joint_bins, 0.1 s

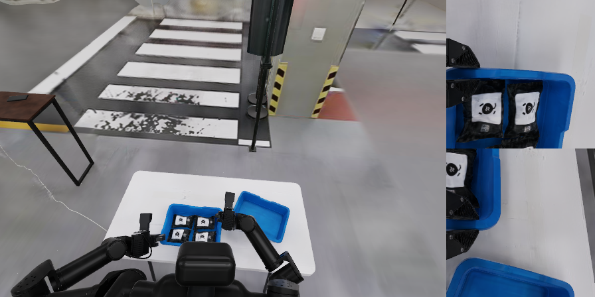R joints -30 -18 37 -98 -95 48 -71, 495 -23 120, 49 17 -86, 3 -98 -17, 17. L joints 34 74 6 -133 104 25 43, 345 283 121, 50 -13 -86, 4 -99 17, 18. Camera -104 -53 1293, 69 4 -72, 8 -100 3

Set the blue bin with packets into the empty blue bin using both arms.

124 126 130 124 118 126 120 0 134 126 143 124 135 135 132 0
